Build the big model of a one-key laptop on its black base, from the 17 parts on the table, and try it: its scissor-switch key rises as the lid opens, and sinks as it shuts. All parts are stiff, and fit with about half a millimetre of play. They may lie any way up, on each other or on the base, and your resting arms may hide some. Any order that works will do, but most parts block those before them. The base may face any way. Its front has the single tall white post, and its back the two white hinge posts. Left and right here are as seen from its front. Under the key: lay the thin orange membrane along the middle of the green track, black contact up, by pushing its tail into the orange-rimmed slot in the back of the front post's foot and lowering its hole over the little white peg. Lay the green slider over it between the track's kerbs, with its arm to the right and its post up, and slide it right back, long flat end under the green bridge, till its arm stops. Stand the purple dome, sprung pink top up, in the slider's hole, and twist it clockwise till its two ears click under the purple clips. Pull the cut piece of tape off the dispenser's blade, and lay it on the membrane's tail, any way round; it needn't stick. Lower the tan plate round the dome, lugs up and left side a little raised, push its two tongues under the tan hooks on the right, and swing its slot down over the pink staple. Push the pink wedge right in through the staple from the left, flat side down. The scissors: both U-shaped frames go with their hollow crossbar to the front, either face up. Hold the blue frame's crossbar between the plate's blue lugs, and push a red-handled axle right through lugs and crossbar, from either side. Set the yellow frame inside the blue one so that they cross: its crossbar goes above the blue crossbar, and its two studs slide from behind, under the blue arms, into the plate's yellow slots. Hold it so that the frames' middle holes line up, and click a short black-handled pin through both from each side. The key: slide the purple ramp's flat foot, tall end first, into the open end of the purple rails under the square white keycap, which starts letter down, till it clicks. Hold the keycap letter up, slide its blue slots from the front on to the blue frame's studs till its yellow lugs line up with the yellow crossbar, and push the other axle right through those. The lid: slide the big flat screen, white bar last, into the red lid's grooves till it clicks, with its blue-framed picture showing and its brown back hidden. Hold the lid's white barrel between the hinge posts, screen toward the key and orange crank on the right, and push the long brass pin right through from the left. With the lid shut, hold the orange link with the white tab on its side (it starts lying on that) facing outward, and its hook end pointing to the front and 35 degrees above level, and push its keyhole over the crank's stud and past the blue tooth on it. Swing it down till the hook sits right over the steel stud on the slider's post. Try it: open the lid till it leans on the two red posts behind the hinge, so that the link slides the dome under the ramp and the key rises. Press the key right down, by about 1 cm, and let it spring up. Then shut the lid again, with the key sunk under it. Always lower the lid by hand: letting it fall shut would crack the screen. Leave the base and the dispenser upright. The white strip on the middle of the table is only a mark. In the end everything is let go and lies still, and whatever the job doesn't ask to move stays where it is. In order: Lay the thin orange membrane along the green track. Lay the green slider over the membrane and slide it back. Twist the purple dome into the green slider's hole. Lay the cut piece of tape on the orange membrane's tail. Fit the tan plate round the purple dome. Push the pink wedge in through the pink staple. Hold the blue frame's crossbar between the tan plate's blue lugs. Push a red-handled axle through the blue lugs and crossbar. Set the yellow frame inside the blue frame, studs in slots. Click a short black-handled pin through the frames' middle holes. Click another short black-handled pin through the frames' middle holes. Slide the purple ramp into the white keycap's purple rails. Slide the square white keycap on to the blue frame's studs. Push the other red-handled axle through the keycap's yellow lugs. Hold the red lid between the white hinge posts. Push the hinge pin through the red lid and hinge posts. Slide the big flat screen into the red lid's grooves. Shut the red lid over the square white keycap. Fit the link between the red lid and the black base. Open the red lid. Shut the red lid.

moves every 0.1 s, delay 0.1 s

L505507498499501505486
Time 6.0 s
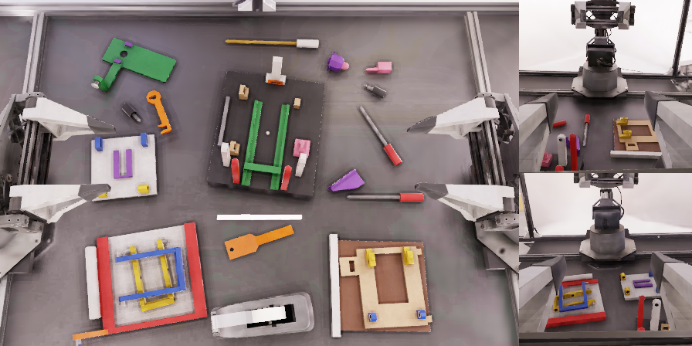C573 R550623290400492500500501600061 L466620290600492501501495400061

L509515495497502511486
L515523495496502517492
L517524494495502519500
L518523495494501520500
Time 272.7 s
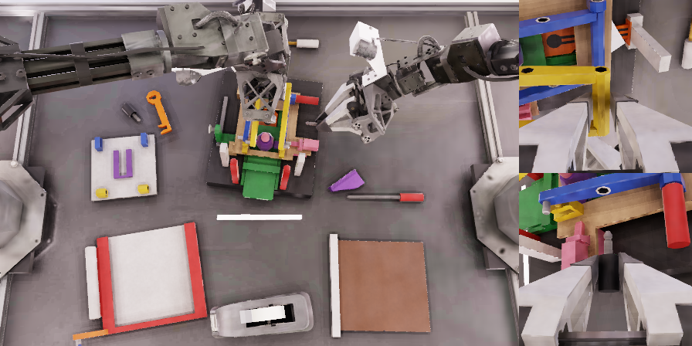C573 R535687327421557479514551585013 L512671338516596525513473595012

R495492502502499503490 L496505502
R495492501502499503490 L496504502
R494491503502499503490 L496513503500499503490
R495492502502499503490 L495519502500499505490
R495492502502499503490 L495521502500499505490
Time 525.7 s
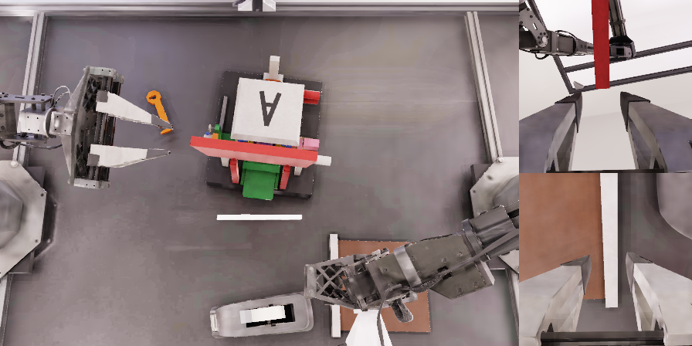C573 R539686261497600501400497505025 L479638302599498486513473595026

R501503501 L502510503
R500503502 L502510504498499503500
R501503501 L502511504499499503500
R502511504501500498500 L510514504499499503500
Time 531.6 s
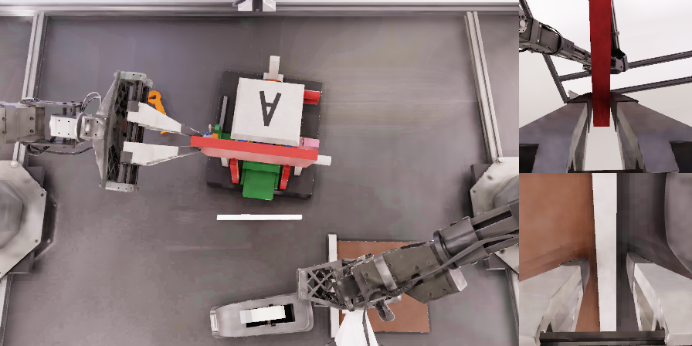C573 R537699261496600501400496504026 L488640302599500487512475596012

R506509503501501497474 L503499517488501502500
R507508503501501497487 L504497526483500503500
R507507503501501497489 L506497530481500502500
R506506503501501498489 L506498533480499502500
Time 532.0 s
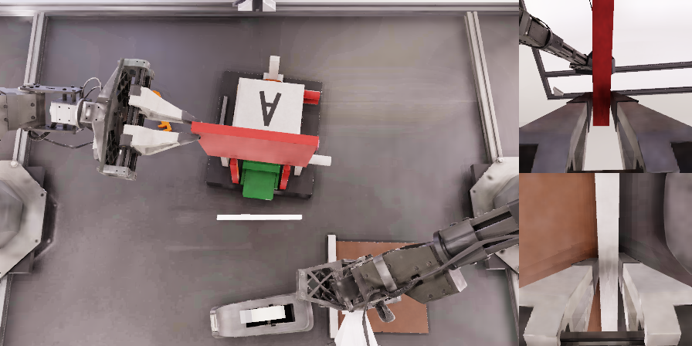C573 R537699260496600501400496504012 L488639308599501486514494599012

R507507503501501497489 L507500534479499502500
R507507503501501497490 L507503534479499503500
R506507503 L507505535479499503500
R506500503 L507508534479499503500
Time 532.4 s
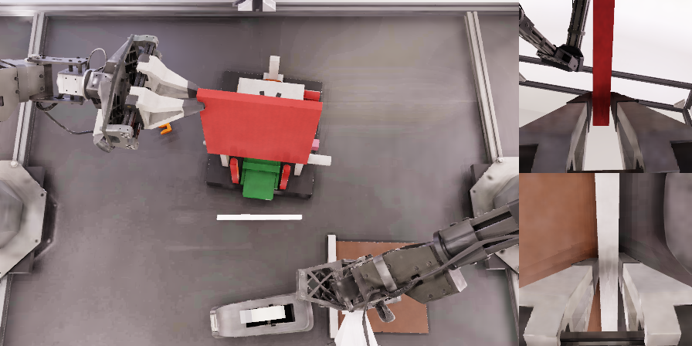C573 R537699260496600501400496504012 L489638318599501487513520597012

R505493503 L506509535478499502500
R505488503 L506512534478499503500
R502483502 L506514533478499503500
R499479500 L506517532478499503500
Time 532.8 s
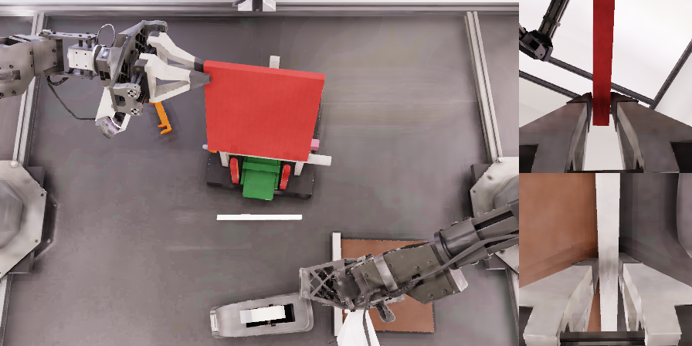C573 R539697261499600502400499504012 L491641328599501486512545588012

R498479499 L506519532478499503500
R499486499 L505521530478499503500
R499492499 L505522528477499503500
R499495498 L504524527477499502500
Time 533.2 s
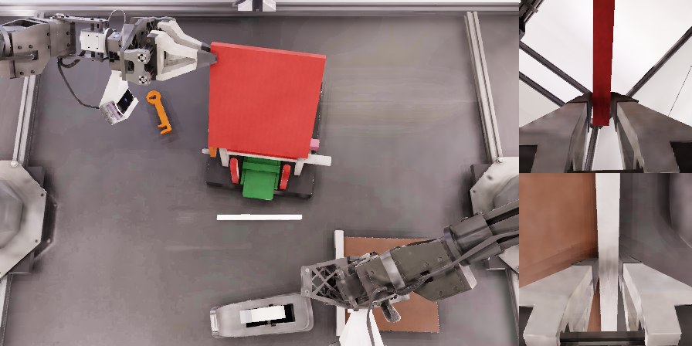C573 R539693261499600502400499505012 L492646337599501486509567574012

R499496498 L504526526477499503500
R499496499 L504528524477499503500
R499496498 L504529524477499503500
R499495499 L503530521478499503500
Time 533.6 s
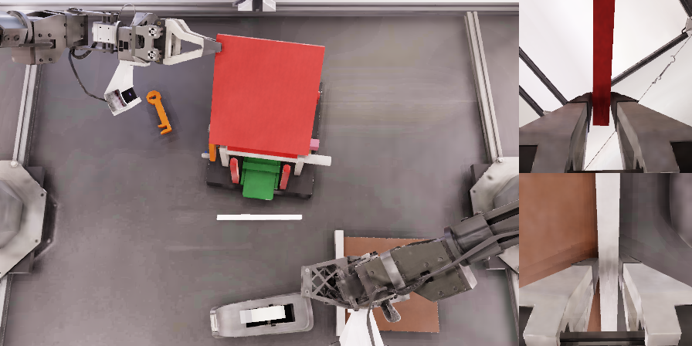C573 R539693261499600502400499505012 L494653345599501486506585553012

R499496498 L503531518477499503500
R499495498 L503533516477499503500
R499496499 L503533515477499502500
R498495499 L502523509485499501500
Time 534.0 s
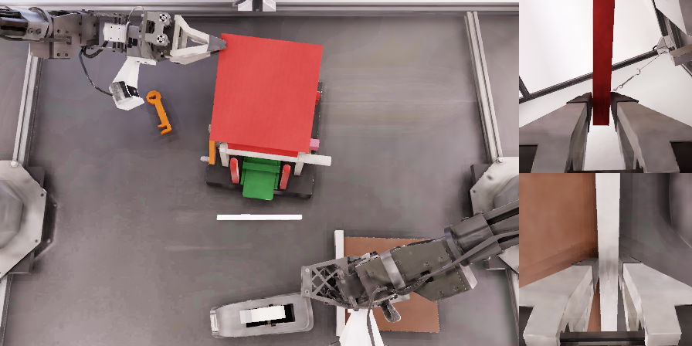C573 R539693261499600502400499505012 L494662350599501486503596529012

R499496498 L502521507487499501500
R499496499 L501522507486499502500
R498496498 L502520506487499501500
R499496498 L501520504488499501500
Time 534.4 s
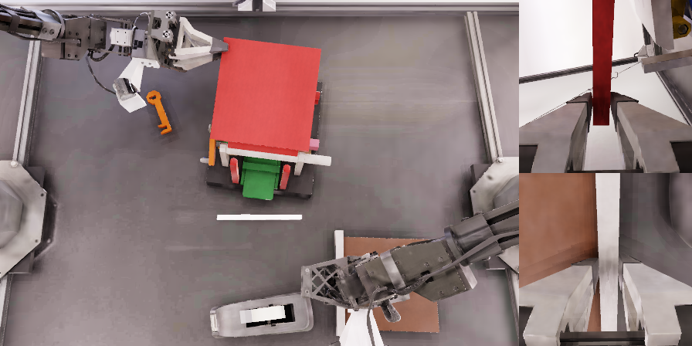C573 R539693261499600502400499505012 L495668352599501486501599515012

R499496498 L500517504490499501500
R499496498 L501515503491499501500
R499496498 L501514503492499501500
R499496499 L501514503492499501500
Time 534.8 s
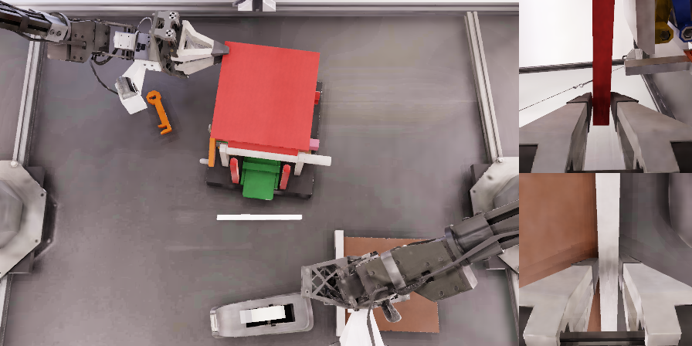C573 R539693261499600502400499505012 L495671352599501486500600506012

R499497499 L501514502492499501500
R499496499 L501512501494499501500
R499497499 L501509499497500500500
R499497499 L501507498
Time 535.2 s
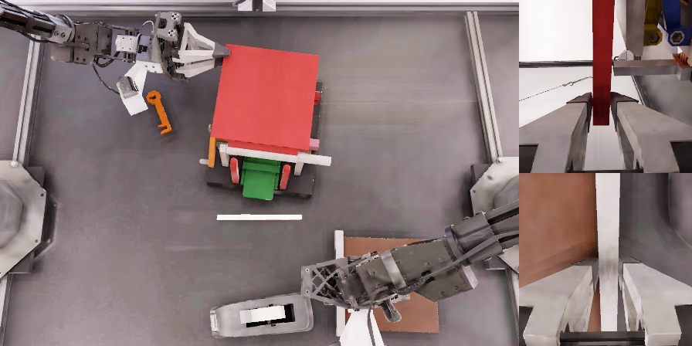C573 R539693261499600502400499505012 L495673353599501486499600501012

R499498499 L501507498
R499497499 L501506498
R499497499 L501507498
R499497499 L501507499
R499497499 L501507499
R499497499 L501507499
R499498499 L500506499
R499497499 L501507498
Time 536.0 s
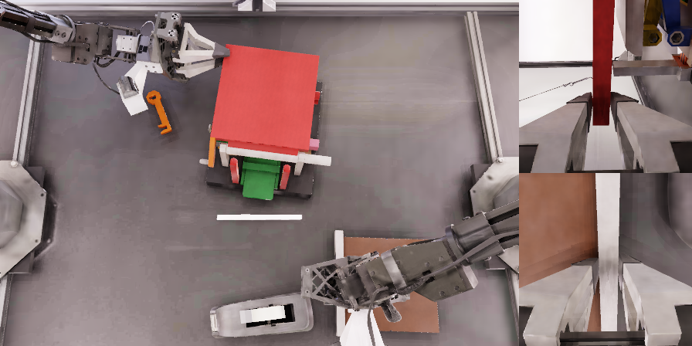C573 R539693261499600502400499505012 L495674353599501486499600500012

R499497499 L501505499
R499497499 L501505499
R499497499 L501504499
R499498499 L501503499
R499498498 L500505499
R499497499 L501504499
R499497499 L501504499
R499497499 L501504498
R499498499 L501504498
R499498499 L501504499
R502492503499507501490 L501505498499499501490
R505486506499514501490 L501505498
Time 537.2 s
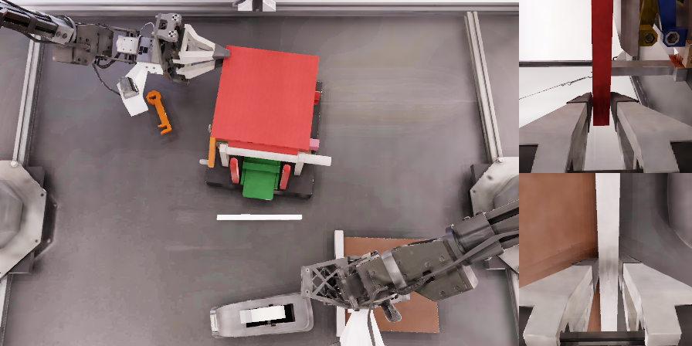C573 R539692261499600502400498507012 L495674353599501486499600500012

R509481511500519500490 L501504498
R512482514501521499490 L501505498
R513481516501523498490 L500504498
R513482516501523498490 L500503500
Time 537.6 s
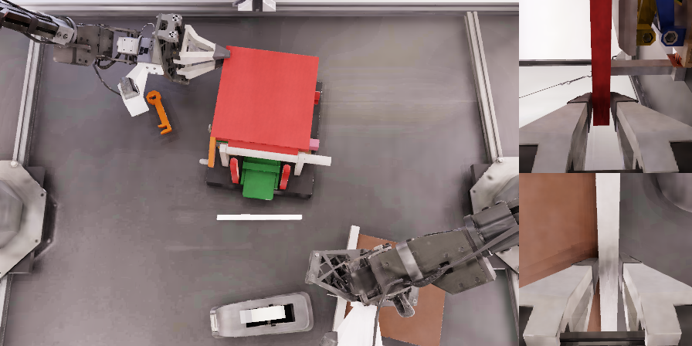C573 R541684263498600502405497531012 L495675353599501487499600500012

R513482516500523498490 L500503499
R513483517500523499490 L500503499
R514484517500523499490 L500503499
R514486518500523498490 L500503499
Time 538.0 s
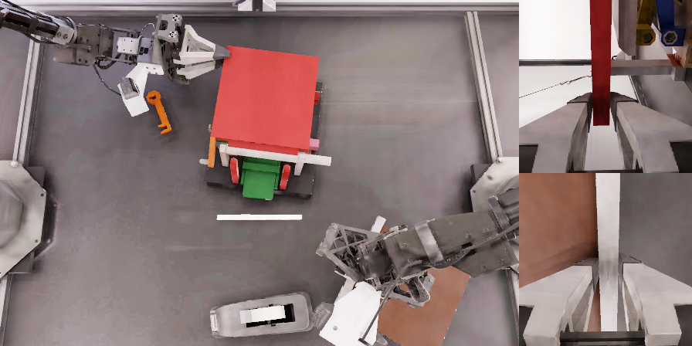C573 R545677268499600502417498556012 L495675353599501487499600500012

R514488519500523498490 L500503500
R514489519500523498490 L500503499
R515491520500523498490 L500502499
R515493520500522498490 L500503499
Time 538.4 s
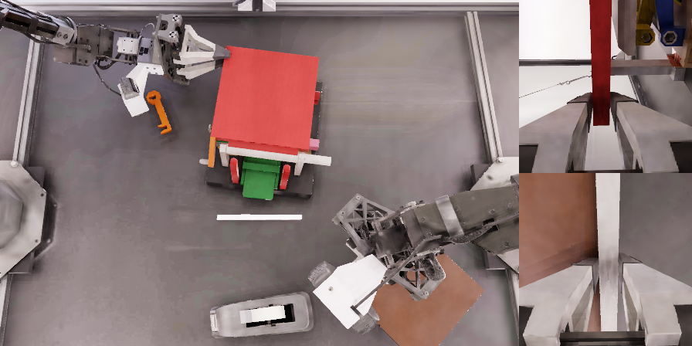C573 R549671273500600501436499577012 L495675353599501487499600500012

R515494521500523498490 L500503499
R515494522500523498490 L500502498
R515495522500523497490
R515494522500523498490 L500503499
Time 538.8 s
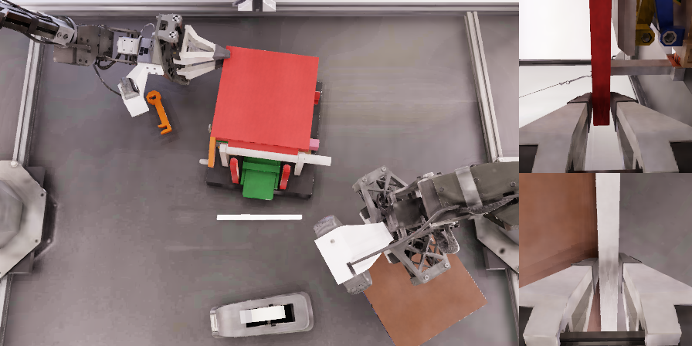C573 R553668279500600501459500591012 L495675353599501487499600499012

R514496521500523498490 L500503499
R514496521500523498490 L500503499
R514498522500523498490 L500503499
R515499522500523498490 L500503499
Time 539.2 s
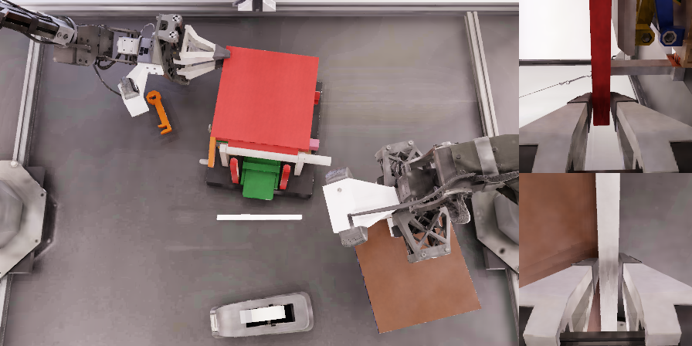C573 R557665286501600500486500599012 L495675353599501487499600499012

R515500522499523498490 L500503499
R515501523499523498490 L499503499
R515503523500524497490 L500502499
R515504523500524497490 L500503499
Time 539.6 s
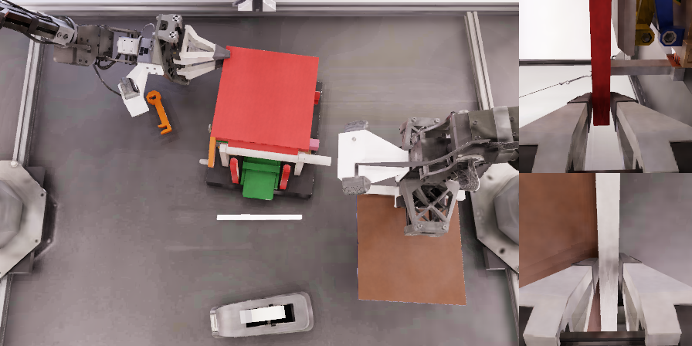C573 R561663293500600499514501599012 L495675353599501487499600499012

R515505523500523497490 L500502499
R515505523499523498490 L500503499
R515506522499523498490 L500502499
R515505522499523498490
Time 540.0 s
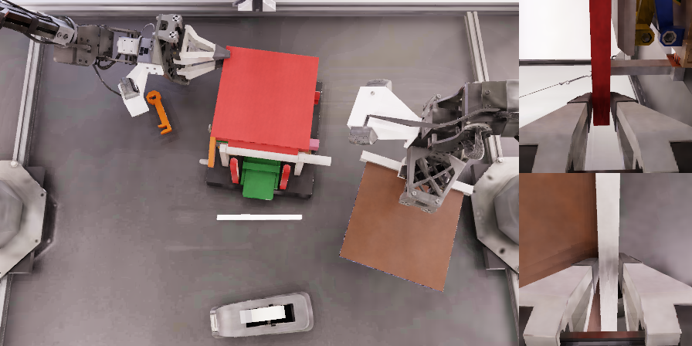C573 R565663300500600498541502591012 L495675353599501487499600499012

R514506521499523498490 L500503499
R513506521499523498490
R513507521499523498490 L500503499
R512506520499523498490
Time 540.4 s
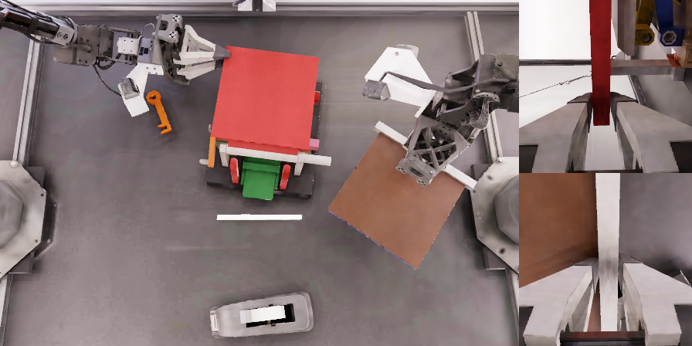C573 R569663307500600497564502577012 L495675353599501487499600499012

R511507519499524498490
R510507518499523498490 L500502499
R510508517499523498490
R509509516499523498490
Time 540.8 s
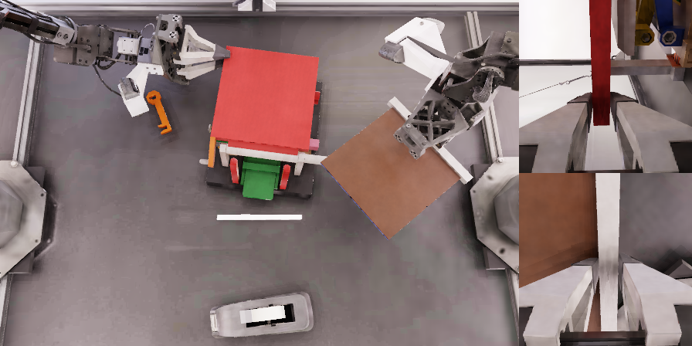C573 R571664313498600497583503556012 L495675353599501487499600500012

R509509516499523498490
R509509516499523498490 L500502499
R509509517499523498490
R509509517499523498490
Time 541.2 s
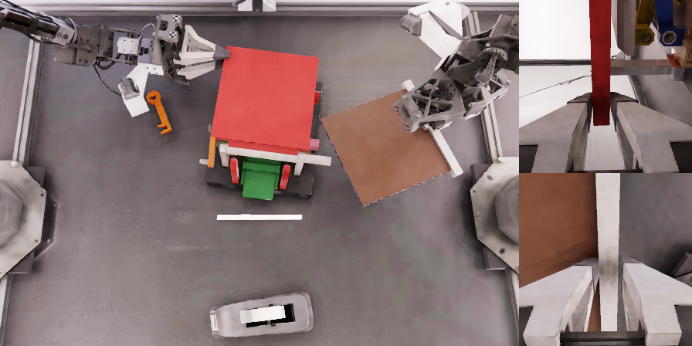C573 R573664318497600497595504530012 L495675353599501487499600500012

R509510516498523497490
R508509516498523498490
R506514513498521498490
R504516511499518498490
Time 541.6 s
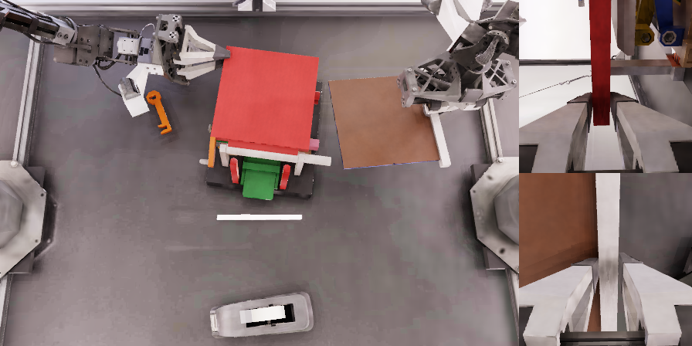C573 R575666323496600497600504503012 L495675353599501487499600500012

R504517509499514498490
R504514505498508498490
R504513504498506498490
R503513503499505498490
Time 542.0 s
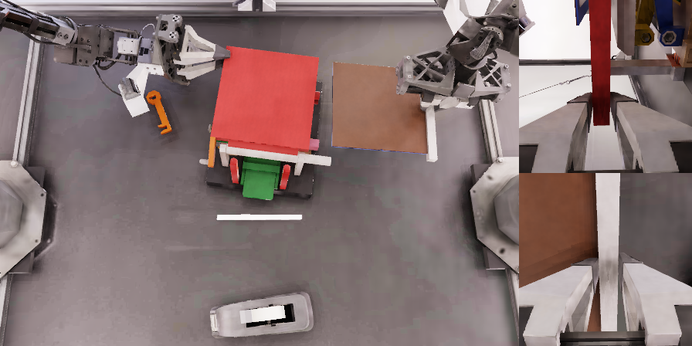C573 R574669325495600497600505492012 L495675353599501487499600500012

R503515502499506498490
R503515502499506498490
R503514502498505497490
R504510501498503497490
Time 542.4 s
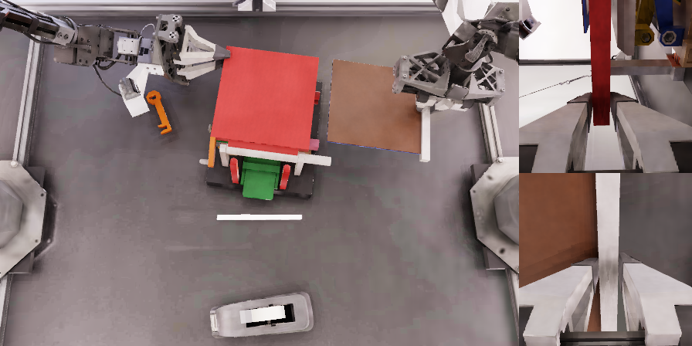C573 R573671326495600498599505486012 L495675353599501487499600500012

R504508500499501497490
R504506501
R504506500
R504506501
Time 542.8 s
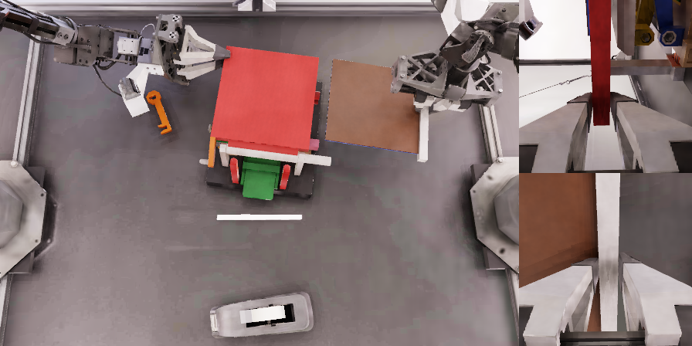C573 R573672326495600497599505485012 L495675353599501487499600500012

R504506501
R504506500
R504506501
R504506501
R504506500
R504506501
R504506501
R504506500
R504506500
R504506501
R504511499500504495490
R504516498501508492490
R499515497501507494490
R493510499501505497490
R496507500500503498490
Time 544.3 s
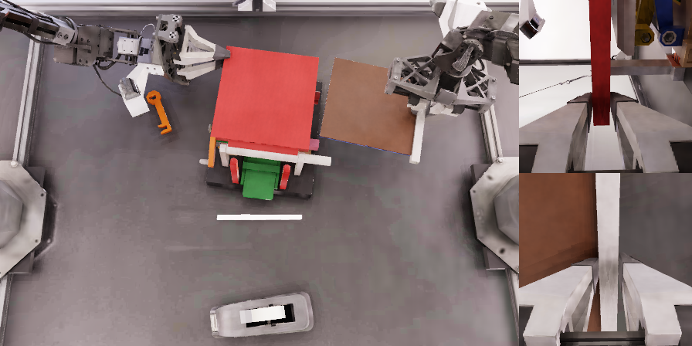C573 R572674326499600499597501476012 L495675353599501487499600500012

R496506501
R495504502
R493503502
R492502503
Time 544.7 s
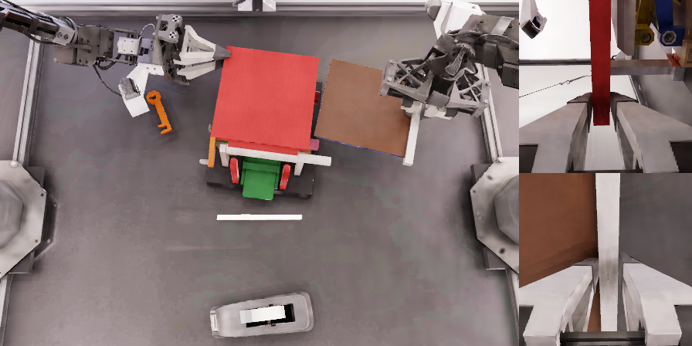C573 R570675326499600499597500475012 L495675353599501487499600500012

R492503503
R492503503
R495503502
R498503502
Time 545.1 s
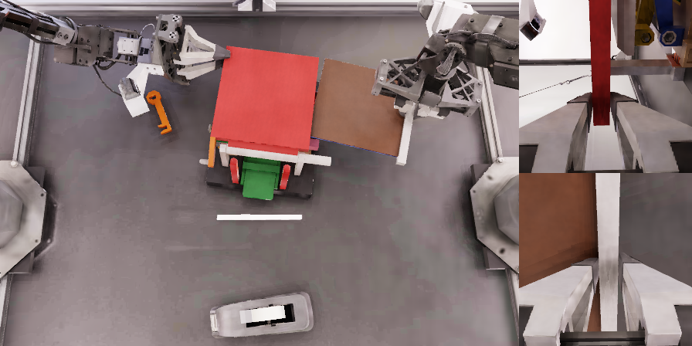C573 R568675326499600499597500475012 L495675353599501487499600500012

R501502501
R504503500500501499490
R504503500
R504503500
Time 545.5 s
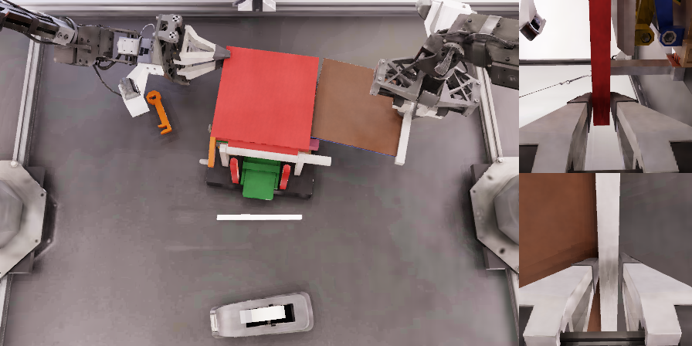C573 R568675326499600499597501474012 L495675353599501487499600500012

R504503500
R504503499
R504503500
R504503499
R504504499
R504504500
R504503500
R504503500
R504504499
R504503500
R504504499
R503498500500500500490
R502494500501500500490
R501493500
R501494500502500500490
R502498497
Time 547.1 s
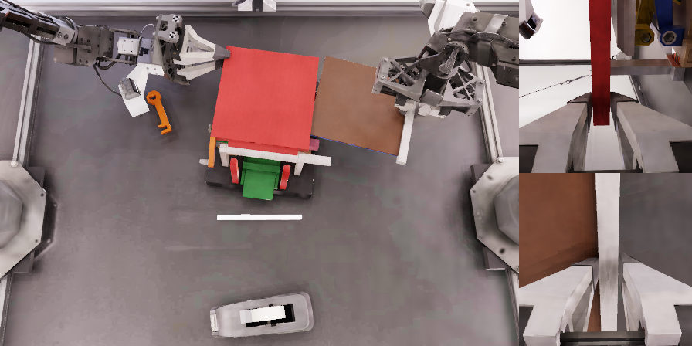C573 R568674326499600500597501474012 L495675353599501487499600500012

R502501495501499500490
R503503494
R503504493
R502504492499498499490
